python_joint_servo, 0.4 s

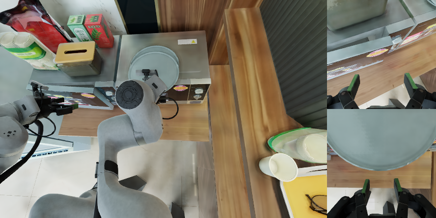R joints 32 10 9 -106 -6 136 13, 529 224 325, 28 19 -94, 55 -84 0, 50. L joints 25 -36 32 -154 -22 144 60, 316 549 329, 63 0 -78, 16 -98 12, 86. Camera 366 -9 956, 24 25 -94, 55 -83 -8
right.servo_j([0.560, 0.183, 0.160, -1.857, -0.100, 2.381, 0.229])
right.gripper.move(0.050)
left.servo_j([0.435, -0.636, 0.550, -2.687, -0.382, 2.510, 1.055])
left.gripper.move(0.086)

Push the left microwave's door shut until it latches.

left.servo_j([0.314, -0.547, 0.625, -2.682, -0.452, 2.610, 1.104])
left.gripper.move(0.041)
